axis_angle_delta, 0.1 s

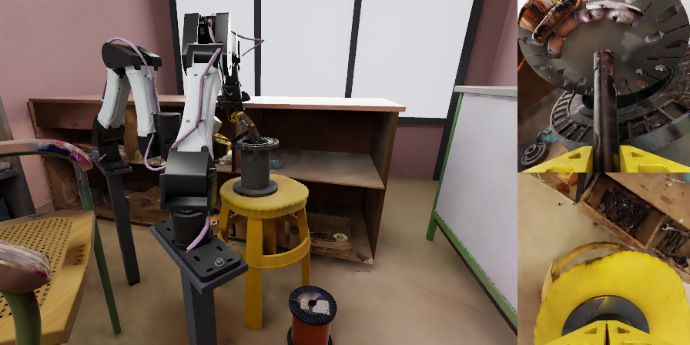R 371 80 217, 31 25 -92, 89 -41 19, 0. L 267 -13 165, 100 -8 -1, -8 -93 -37, 14. Camera -163 -687 346, 60 73 -33, 77 -64 0

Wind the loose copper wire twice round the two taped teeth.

right position: 0.0 0.3 0.2; rotation: 0.97 -0.11 0.23 0.9; gripper: 0.0
left position: 0.0 0.0 0.0; gripper: 0.0
